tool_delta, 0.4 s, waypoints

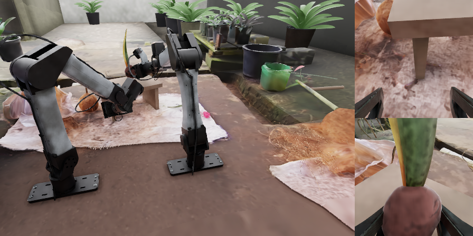R -232 320 1023, -90 28 32, 35 3 94, 51. L -283 428 825, -48 48 73, 85 4 53, 73. Camera 529, 0 50 87, 100 0 0

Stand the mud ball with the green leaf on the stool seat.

R474510517494501498495 L500500500500500500501
